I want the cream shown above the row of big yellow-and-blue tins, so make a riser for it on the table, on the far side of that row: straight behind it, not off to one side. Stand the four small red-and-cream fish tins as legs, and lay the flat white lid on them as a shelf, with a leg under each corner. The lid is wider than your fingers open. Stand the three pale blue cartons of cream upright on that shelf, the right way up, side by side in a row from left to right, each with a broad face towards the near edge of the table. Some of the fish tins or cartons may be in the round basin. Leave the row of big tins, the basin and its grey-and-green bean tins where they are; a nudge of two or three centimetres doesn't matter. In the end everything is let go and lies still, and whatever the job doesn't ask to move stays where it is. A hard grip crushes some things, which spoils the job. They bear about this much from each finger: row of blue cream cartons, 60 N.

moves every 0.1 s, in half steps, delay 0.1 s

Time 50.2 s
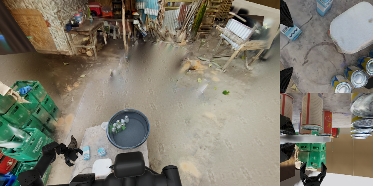C547 R419832316401508514492400501017e540772275 L351811328517598489447500415085e350706269

R501512498501500498512e502498521
R504520495501496496505
R506522495501498498511
R502518499500500500510
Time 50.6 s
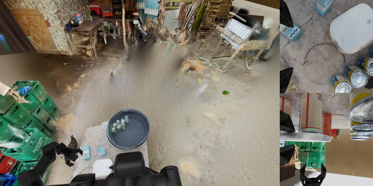C547 R419834316401509514491400501030e540771278 L351811328517598489447500415085e350706269

R501512498500500500507
R501506498
hold
R499502496
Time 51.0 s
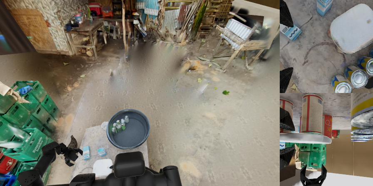C547 R419835316401508514492400501037e539771278 L351811328517598489447500415085e350706269

R499502496
R499504496
R501504498
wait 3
R524498503 L498516512
R548496506 L497532524
